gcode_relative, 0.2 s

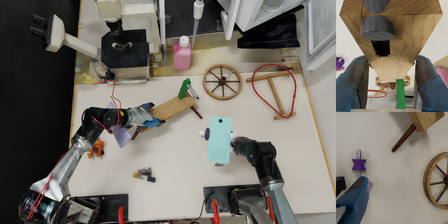R 231 -228 79, 37 25 -89, 93 -16 34, 27. L 336 15 110, 25 -45 -86, 88 47 1, 68. Camera 46 -24 984, 32 -1 -95, -7 -100 -1

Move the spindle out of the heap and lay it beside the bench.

T1 G91 G1 X8.2 Y19.9 Z-9.9 A0.5 B-0.4 C0.0 S27.5
T2 G91 G1 X0.0 Y0.0 Z0.0 A0.0 B0.0 C0.0 S30.2
